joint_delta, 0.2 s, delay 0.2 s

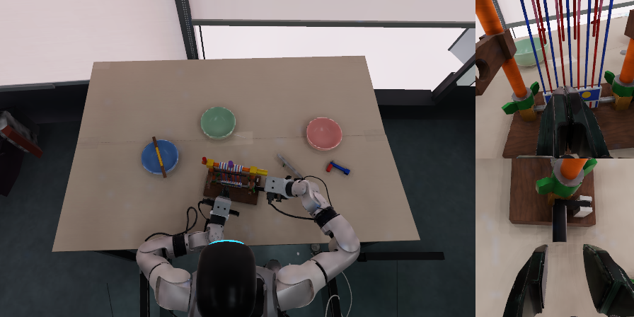R joints -53 -63 49 2 28 21 43, 320 -124 50, 27 56 -79, 96 -19 19, 31. L joints -42 42 -70 -26 -43 8 68, 310 25 91, 96 -23 -13, -25 -96 -13, 0. Camera -1 -8 1077, 39 -1 -92, -1 -100 0

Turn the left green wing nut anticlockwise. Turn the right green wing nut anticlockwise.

R510462481482523488517496 L492552485495525503461500
